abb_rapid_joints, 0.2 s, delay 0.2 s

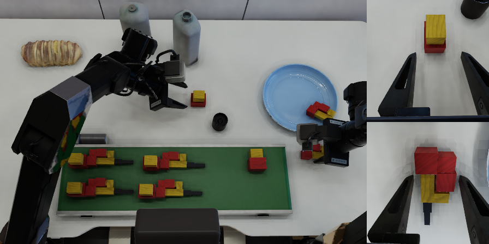R joints -11 106 -57 44 10 -93, 247 -344 23, 3 20 -98, 99 -10 0, 52. L joints -31 135 -100 25 -42 48, 379 -10 48, 0 -77 -64, -100 0 0, 54. Camera 1 2 865, 35 -2 -94, 0 -100 2
T_ROB_R: MoveAbsJ [-10.7,105.6,-57.2,43.6,10.4,-92.8], vmax, fine, tool0;
T_ROB_R: g_MoveTo 52.0;
T_ROB_L: MoveAbsJ [-30.8,135.1,-100.0,24.6,-41.9,48.2], vmax, fine, tool0;
T_ROB_L: g_MoveTo 53.5;

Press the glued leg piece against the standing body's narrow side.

T_ROB_R: MoveAbsJ [-18.7,105.2,-66.4,55.9,16.5,-101.5], vmax, fine, tool0;
T_ROB_R: g_MoveTo 52.1;
T_ROB_L: g_MoveTo 54.4;
